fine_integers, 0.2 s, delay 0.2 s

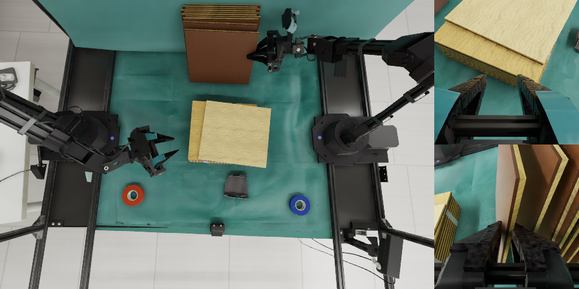R 277 -113 133, 1 95 -31, 97 -9 -24, 7. L -48 144 127, 34 -79 -50, -92 -39 -2, 37. Camera -162 16 794, 17 -2 -98, 0 -100 2
27738,-11342,13342,-15805,-12022,-8919,742,-4815,14417,12737,19392,-13007,11335,3680

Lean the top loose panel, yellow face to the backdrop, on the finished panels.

27972,-11453,13515,-15855,-11974,-9015,0,-4833,14422,12736,19376,-13024,11326,3784
